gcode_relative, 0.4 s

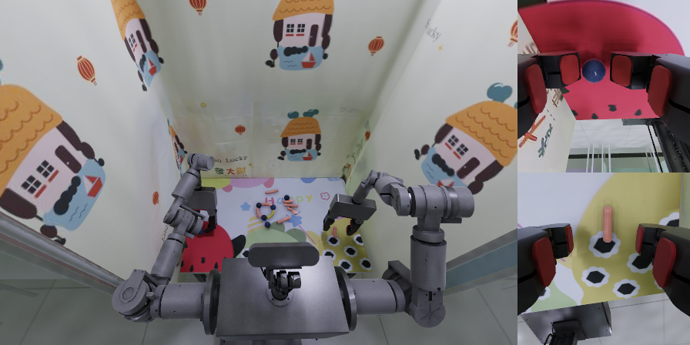R 384 -379 79, 1 1 -100, -24 -97 -1, 106. L 412 358 25, -36 1 -93, -11 -99 3, 16. Camera -124 56 1162, 65 -1 -76, -2 -100 0

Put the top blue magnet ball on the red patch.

T2 G91 G1 X1.0 Y1.4 Z4.5 A0.2 B-0.1 C0.0 S66.4
